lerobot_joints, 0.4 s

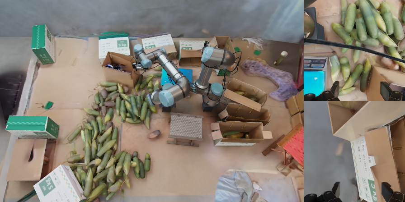R joints 76 -86 146 -200 -82 -88, 517 -165 350, 76 -5 -64, -63 19 -76, 77. L joints 120 -119 125 -96 -92 34, 185 461 423, 1 -2 -100, 8 100 -2, 75. Camera -949 364 2039, 45 0 -89, 0 -100 0
{"right_j1.pos": 76.2, "right_j2.pos": -85.7, "right_j3.pos": 146.2, "right_j4.pos": -200.0, "right_j5.pos": -82.3, "right_j6.pos": -88.0, "right_grip.pos": 88, "left_j1.pos": 119.6, "left_j2.pos": -119.2, "left_j3.pos": 125.3, "left_j4.pos": -96.3, "left_j5.pos": -91.7, "left_j6.pos": 34.4, "left_grip.pos": 86}

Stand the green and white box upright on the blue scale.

{"right_j1.pos": 77.0, "right_j2.pos": -38.7, "right_j3.pos": 148.0, "right_j4.pos": -258.1, "right_j5.pos": -79.4, "right_j6.pos": -95.3, "right_grip.pos": 87, "left_j1.pos": 129.7, "left_j2.pos": -111.1, "left_j3.pos": 128.1, "left_j4.pos": -100.8, "left_j5.pos": -86.5, "left_j6.pos": 45.7, "left_grip.pos": 86}
